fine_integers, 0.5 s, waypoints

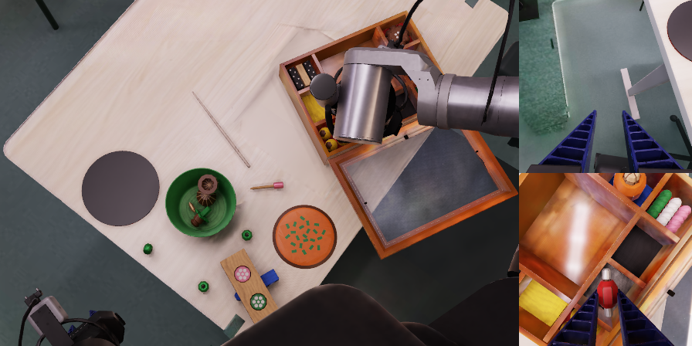R 365 -384 48, 15 -32 -94, -86 -51 4, 25. L 328 200 49, 58 5 -81, 13 -99 3, 35. Camera 136 -16 1105, 23 -14 -96, -54 -84 0
36525,-38383,4840,25251,-14220,4298,2487,32752,19977,4909,-29681,-2037,-9602,3505

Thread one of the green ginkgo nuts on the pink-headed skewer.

36481,-38484,4537,25241,-14209,4304,3987,32762,19985,4917,-29688,-2033,-9596,3497
